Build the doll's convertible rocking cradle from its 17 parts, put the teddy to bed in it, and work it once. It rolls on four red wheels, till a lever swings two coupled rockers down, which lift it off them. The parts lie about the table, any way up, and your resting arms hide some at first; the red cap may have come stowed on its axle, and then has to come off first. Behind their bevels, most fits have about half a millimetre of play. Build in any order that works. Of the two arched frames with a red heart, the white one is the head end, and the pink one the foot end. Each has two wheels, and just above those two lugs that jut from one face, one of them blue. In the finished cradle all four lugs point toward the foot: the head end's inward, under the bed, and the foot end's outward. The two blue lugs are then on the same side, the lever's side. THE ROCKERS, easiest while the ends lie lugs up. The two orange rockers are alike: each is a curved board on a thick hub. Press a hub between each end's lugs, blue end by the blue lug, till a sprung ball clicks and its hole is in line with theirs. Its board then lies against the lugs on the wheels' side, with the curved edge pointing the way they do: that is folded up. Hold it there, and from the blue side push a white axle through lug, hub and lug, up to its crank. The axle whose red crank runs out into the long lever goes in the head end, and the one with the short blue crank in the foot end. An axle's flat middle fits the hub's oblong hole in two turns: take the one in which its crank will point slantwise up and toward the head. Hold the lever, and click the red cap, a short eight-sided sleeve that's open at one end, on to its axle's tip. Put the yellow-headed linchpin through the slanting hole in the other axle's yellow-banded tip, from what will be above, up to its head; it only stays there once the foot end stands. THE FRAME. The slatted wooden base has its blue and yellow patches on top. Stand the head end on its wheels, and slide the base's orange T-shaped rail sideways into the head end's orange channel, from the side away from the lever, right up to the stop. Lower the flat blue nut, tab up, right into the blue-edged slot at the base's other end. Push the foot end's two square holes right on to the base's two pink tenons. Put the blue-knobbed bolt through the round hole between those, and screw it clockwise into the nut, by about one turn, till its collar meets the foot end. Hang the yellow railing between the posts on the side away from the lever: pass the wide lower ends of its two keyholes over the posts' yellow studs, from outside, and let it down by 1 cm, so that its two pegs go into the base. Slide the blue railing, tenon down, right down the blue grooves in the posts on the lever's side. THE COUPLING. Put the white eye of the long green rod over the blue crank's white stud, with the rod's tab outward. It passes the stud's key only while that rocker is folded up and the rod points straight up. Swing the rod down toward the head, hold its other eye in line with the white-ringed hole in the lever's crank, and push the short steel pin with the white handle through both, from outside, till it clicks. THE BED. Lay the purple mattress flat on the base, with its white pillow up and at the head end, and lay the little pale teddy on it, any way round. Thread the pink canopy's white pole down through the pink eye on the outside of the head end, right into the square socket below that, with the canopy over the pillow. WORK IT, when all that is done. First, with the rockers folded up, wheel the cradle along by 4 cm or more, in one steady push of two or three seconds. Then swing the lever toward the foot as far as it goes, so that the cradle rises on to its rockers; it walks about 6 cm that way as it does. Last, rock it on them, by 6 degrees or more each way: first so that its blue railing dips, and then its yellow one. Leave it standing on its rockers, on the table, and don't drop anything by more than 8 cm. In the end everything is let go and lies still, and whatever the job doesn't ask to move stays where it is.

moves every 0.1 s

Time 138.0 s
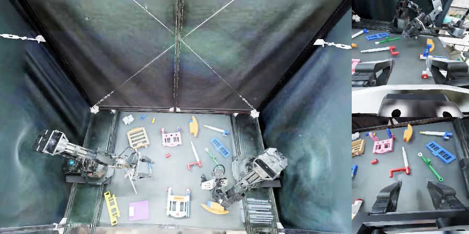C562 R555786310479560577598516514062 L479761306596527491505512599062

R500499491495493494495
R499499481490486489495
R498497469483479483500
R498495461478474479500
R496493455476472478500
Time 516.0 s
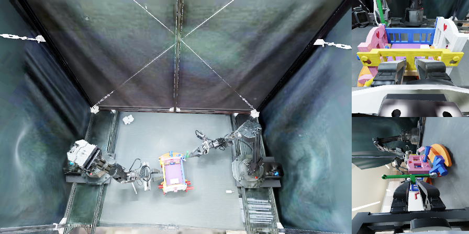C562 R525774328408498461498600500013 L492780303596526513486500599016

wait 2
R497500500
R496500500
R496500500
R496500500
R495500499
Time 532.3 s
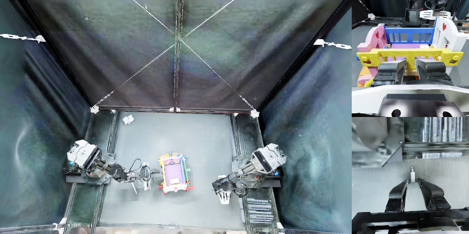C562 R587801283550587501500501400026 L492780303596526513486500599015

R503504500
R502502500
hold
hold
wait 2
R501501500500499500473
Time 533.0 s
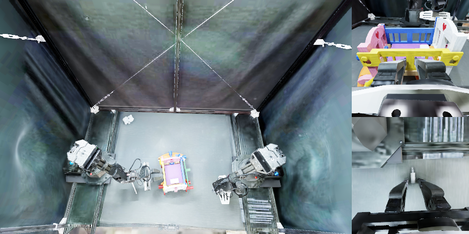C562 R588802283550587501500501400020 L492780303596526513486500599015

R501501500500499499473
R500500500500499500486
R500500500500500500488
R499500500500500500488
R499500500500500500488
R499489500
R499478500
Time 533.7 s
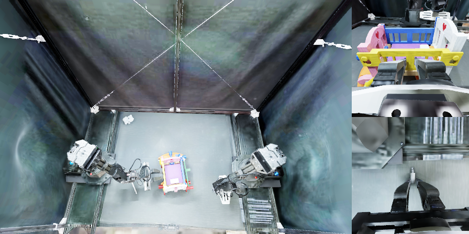C562 R589801283551586501501501400012 L492780303596526513486500599015

R494471499499508503490
R487470499499516507490
R479480500498531511490
R473488501498541514490
R471495503498547516490
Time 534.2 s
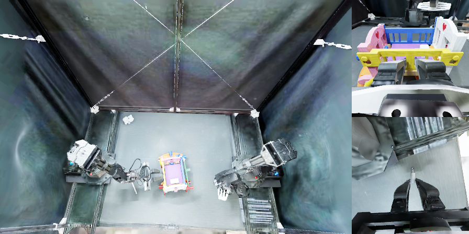C562 R583793283540591487471499404012 L492780303596526513486500599015

R472498504498548516490
R471498504497548516490
R471498504497548516490
R471498504498548516490
R471497504498547516490
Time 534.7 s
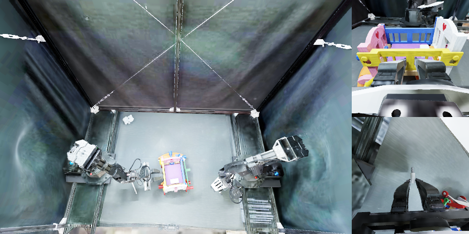C562 R570793285496595470413482455012 L492780303596526513486500599015

R473497504498543516490
R476498503498539515490
R480498503498531513490
R483498502499525511490
R485497502499521509490
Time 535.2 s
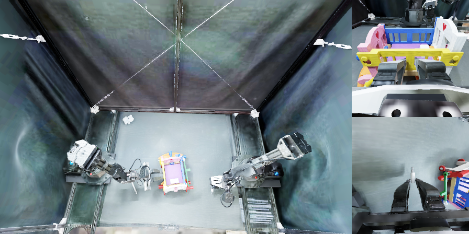C562 R562793287466592479406466504012 L492780303596526513486500599015

R486497501500517508490
R487497501500515508490
R488498501500514507490
R489499501501513507490
R489499501501513507490
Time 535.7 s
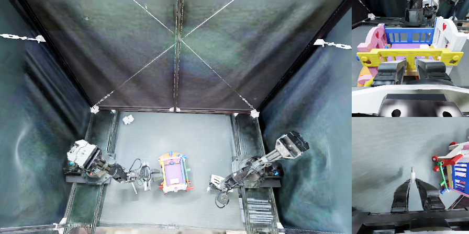C562 R558793288453588490415458531012 L492780303596526513486500599015

R488499500501515507490
R487499501501516507490
R484497501500520509490
R479495500500524511490
R475494500500531513490
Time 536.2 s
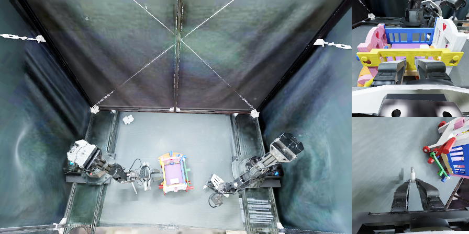C562 R553794291444582511437449559012 L492780303596526513486500599015

R472494500500537515490
R470494500499540516490
R470494500499540516490
R473495498499526511490
R476497496499513506490
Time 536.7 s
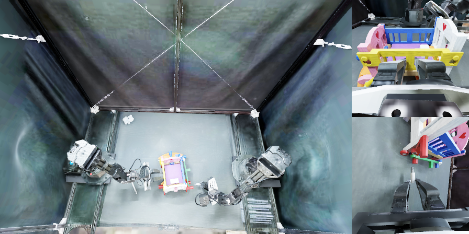C562 R543794292443571541483441579012 L492780303596526513486500599015

R481497496499505503490
R485496497498503503490
R489495498498502503490
R492495498498501503490
R492495498498501503490
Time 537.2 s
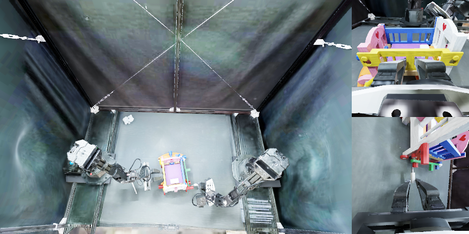C562 R540794292443571543485440579012 L492780303596526513486500599015

R493495498498501502490
R494495498498501502490
R494495498498501502490
R495496498
R496497498
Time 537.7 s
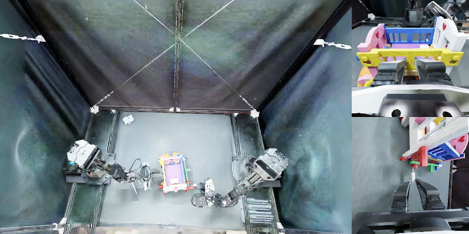C562 R539793291443570542486441580012 L492780303596526513486500599015

R498498499
R499498500
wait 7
R498500499
R496500498
R496500499
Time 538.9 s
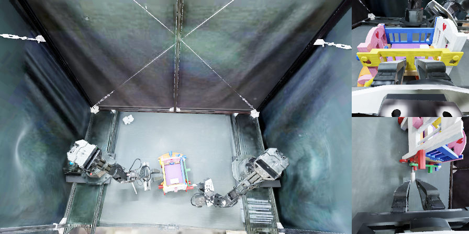C562 R538793291442570542487442580012 L492780303596526513486500599015

R496501500
R496502500
R496503500
R496503499
R496503499
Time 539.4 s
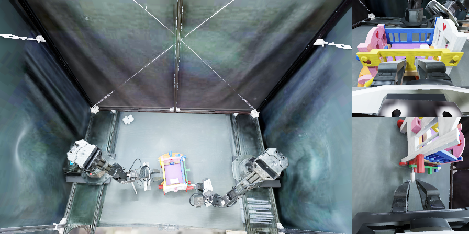C562 R536792290442570542488442581012 L492780303596526513486500599015

R496503500
R496503500
R497503501
R497502501
R497502501
R498502501
R497502501
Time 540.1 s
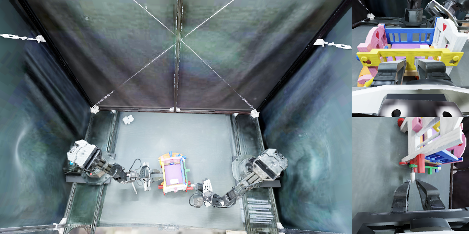C562 R536792290443570542488442581012 L492780302596526513487500599015

R497502501
R498501501
R502502500
R502502500
R502502500
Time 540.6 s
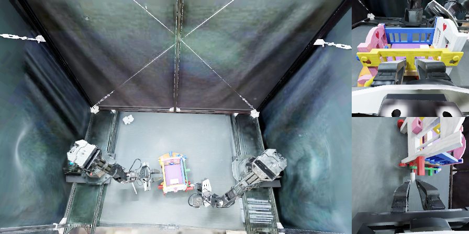C562 R535792290442570542487442580012 L492780302596526513487500599015

R502501500
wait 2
R501499500
R501497499
R501496498
R501495498
R499495498
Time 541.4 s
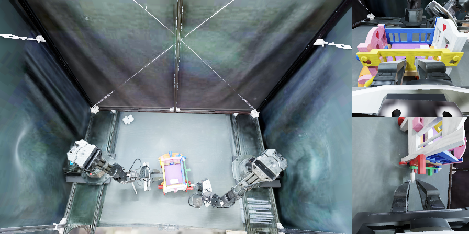C562 R536793291443570543487441579012 L492780302596526513487500599015

R499495498
R498495497
R498495497
R498495498
R498496498
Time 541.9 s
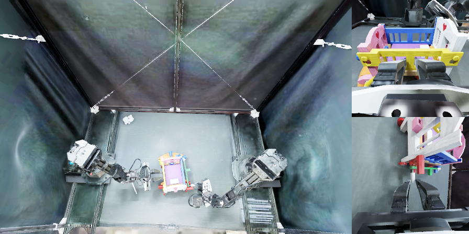C562 R535792291443570543487441580012 L492780302596526513487500599015

R499497498
hold
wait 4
R500500499
R499500498
hold
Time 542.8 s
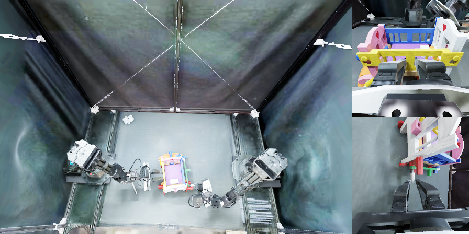C562 R535791290443570542487442580012 L492780302596526513487500599015

hold
R498501500
R496501499
R495501500
R495503500
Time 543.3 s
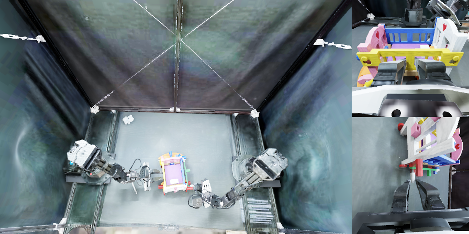C562 R534791289442570542488442580012 L492780302596526513487500599015

R496503500
R496503501
R496502501
R497502501
R497502501
R497502501
R497501501
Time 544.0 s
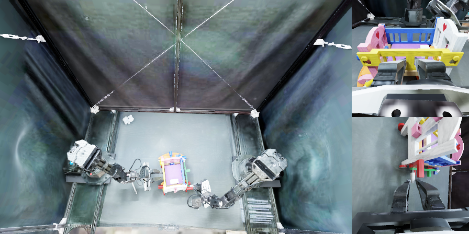C562 R534791289443570542487442580012 L492780302596526513487500599015

R498501501
hold
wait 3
R499501500
R498501500
R496500500
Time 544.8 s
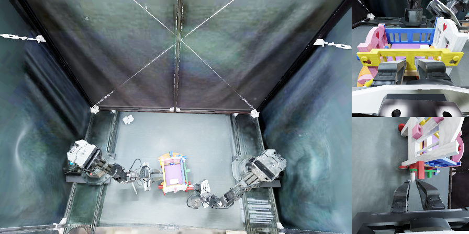C562 R533791289442570542487441580012 L492780302596526513487500599015

R495500500
R495500500
R496500499
R497500500
R497500500
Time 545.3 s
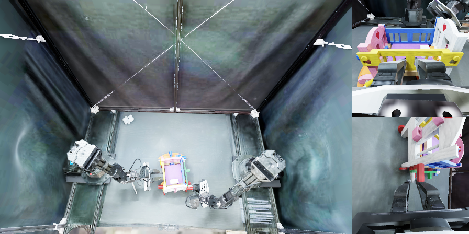C562 R531791289443570542487441580012 L492780302596526513487500599015

R498500500
R497499500
R497499500
R498500501
R497500501
R498500501
R498499500
R498499500
R498500500
R498499500
R498499500
R498499500500500501514 L500501500499500500514
R498499500500500501511 L500501500499500500512
R498499501500500501508 L500499500500500500509
L500499498
R502502501 L500500498
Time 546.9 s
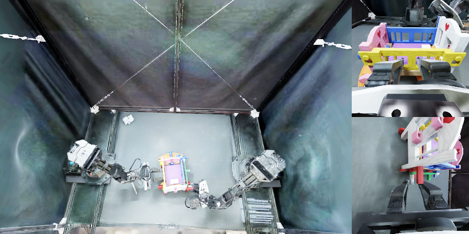C562 R530791289442570542487441580022 L492780303595527514486501599026

R502501500 L500498498
R509493496 L488496497
R515484490 L477493495
R520468493504494498500 L478480503493496501500
R522456497509487496500 L484470514486492503500
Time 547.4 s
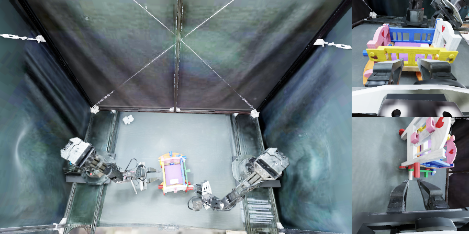C562 R534784287442569542484439577022 L486776303595528514484505599026

R510450508514482495500 L497461530477485505500
R498449515518479494500 L506456539471482506500
R484456515517482495500 L514459540463480502500
R476462512514486496500 L518466535457481497500
R477472506509491498500 L518482537454479494500
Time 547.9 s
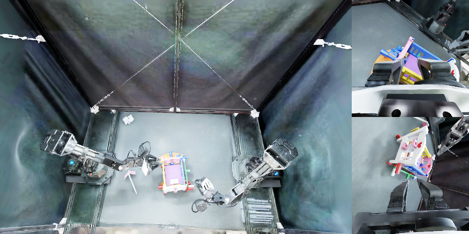C562 R531767292436565542458426552022 L489762319588543522457550575026

R483479503505494500500 L518492542454478494500
R491487500502497501500 L512502554465479499500
R496492499 L505510562475482504500
R498494499 L497512565481485506500
R498494499 L492512566484486507500
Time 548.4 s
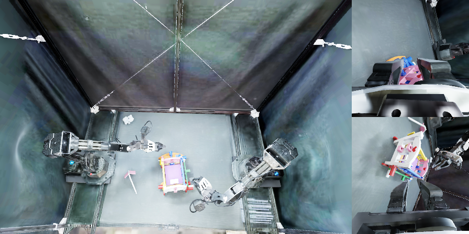C562 R528764292435564542456424548022 L490766344579556525439574527026

R498495499 L486511565485487507500
R498495499 L482510564485487506500
R499496499 L475509562483485505500
R499497499 L471508561481482504500
L464508557473473501500
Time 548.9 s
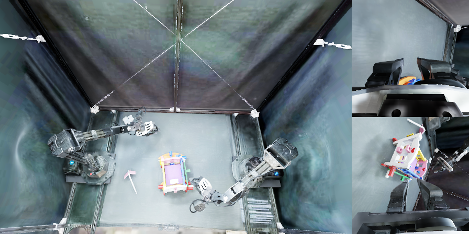C562 R527763292435563541457424548022 L478772370567570526431571486026

L460509553468466499500
L454510548466460499500
L450511545466458500500
L446511540469457501500
L443512537470456502500
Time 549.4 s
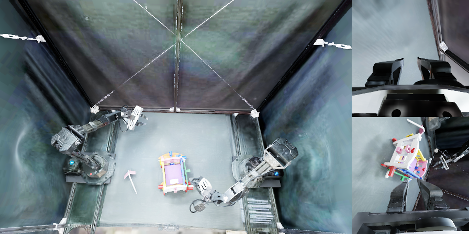C562 R527762292435563541457424548022 L456779389550583524466544417026

L441511532473455503500
L439510528475455504500
L437509524477456504500
L435508521479455505500
L450511516485465504500
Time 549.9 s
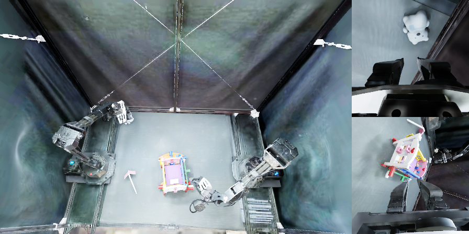C562 R527762292435563541457424548022 L429784399529594518532509406026

L465514512490475504500
L485513508495488502500
L496510507498495500500
L501505505
L501501504
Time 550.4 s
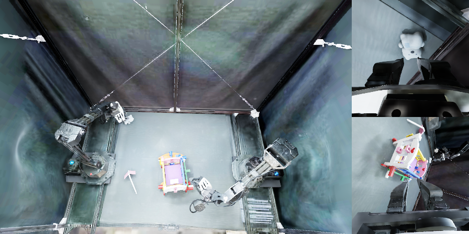C562 R527762292435563541457424548022 L423790401523596516546503411026

L501499503
L500499503
L501498503
L500497503
L500498502
hold
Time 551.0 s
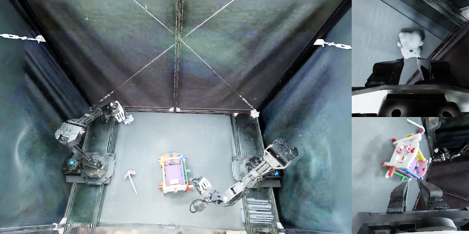C562 R527762292435563541457424548022 L423789402524596516547504412026

hold
hold
hold
L500500499500500500536
L500500500500500500536
L500500500500500500523
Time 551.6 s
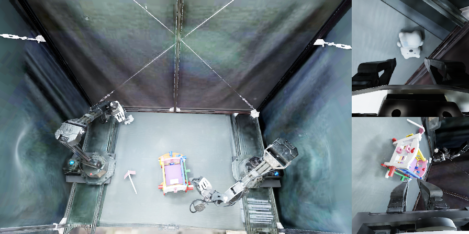C562 R527762292435563541457424548022 L423789402524596516547503412059

L500500500500500500505
hold
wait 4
L502509501
L504517503
L505523503
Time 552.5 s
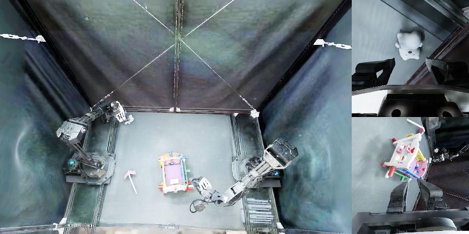C562 R527762292435563541457424548022 L423792403524596517548503412061

L505525501
L505523499
L506520497
L505516496
L505514496
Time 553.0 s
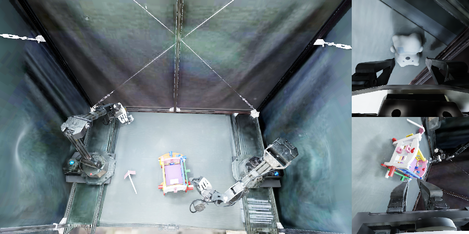C562 R527762292435563541457424548022 L425800405524596517548504412061

L503511495
L503509494
L502506494
L502504494
L501504494
L501503494
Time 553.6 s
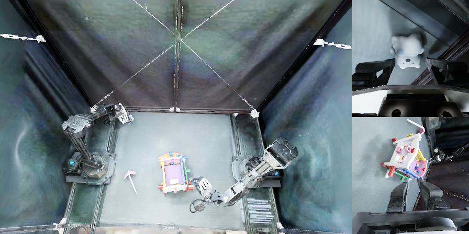C562 R527762292435563541457424548022 L425801405524596517548504412061

L501503494
L502503495
L501502497
hold
hold
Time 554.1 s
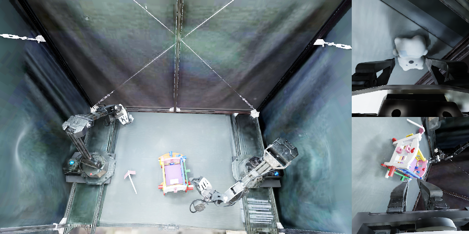C562 R527762292435563541457424548022 L426802404524596516547503412061

hold
hold
L500500500500500500460
L500500500500499501460
L500500500500499500460
L500500500500500500461
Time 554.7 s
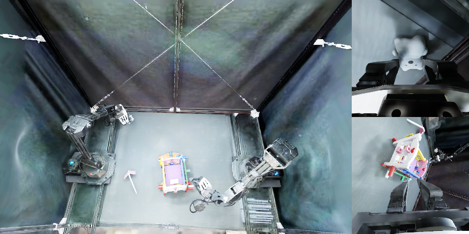C562 R527762292435563541457424548022 L426802404523596516547503412040

L500500500500500500461
L500500500500500500461
L500489500
L500479500
L499460500
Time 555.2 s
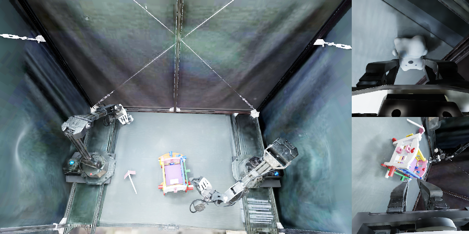C562 R527762292435563541457424548022 L425799402523596514547502412040

L498446502
L507449490503507500490
L515457478503513500490
L530469464502521500490
L539478455501526500490
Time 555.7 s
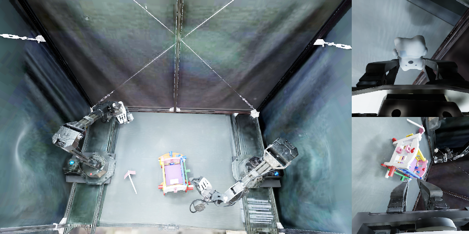C562 R527762292435563541457424548022 L432782394525596512531504405040

L542485450500528500490
L542486449500528499490
L541486449501528499490
L541486449501528499490
L542486449501528500490
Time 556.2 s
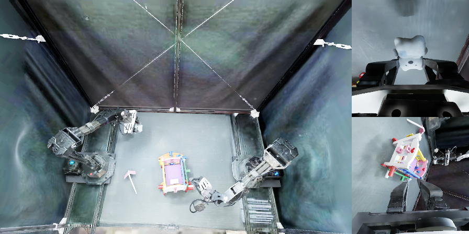C562 R527762292435563541457424548022 L450777371528596500488504401040

L542486449500528500490
L543484451501528499490
L544483453501528499490
L544484453501528499490
L545485452501528499490
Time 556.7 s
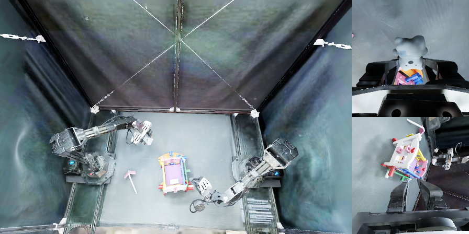C562 R527762292435563541457424548022 L468772348525596488447503415040

L545484451501528499490
L545484451501529499490
L544484452500528499490
L545483452500528499490
L544484452500528499490
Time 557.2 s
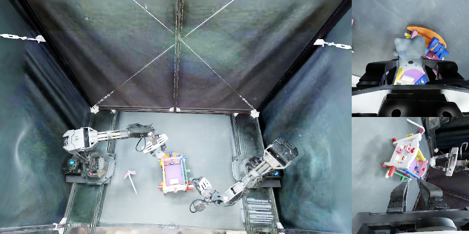C562 R527762292435563541457424548022 L486768326517596478416503446040

L545483450501528498490
L544483450501528498490
L544482450500528498490
L535500459500521498490
L527517468500514498490
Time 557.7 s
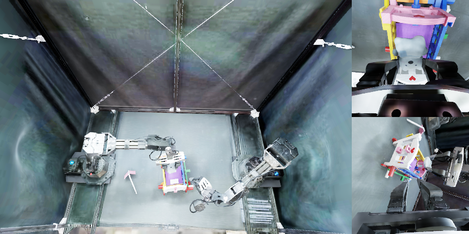C562 R527762292435563541457424548022 L502767305507596473402502483040

L516523484500506498490
L511520494500502497490
L506513499
L503510501
L502503501
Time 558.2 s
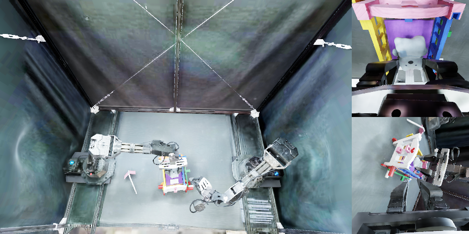C562 R527762292435563541457424548022 L505775302507596473401504486040

hold
L501497501
L501496501
L501497500
L501497500
L501497501
L501497500
L501497500
L501497500
L501497500
L501497500
L501497500
L501504500
L501512500
L499519500
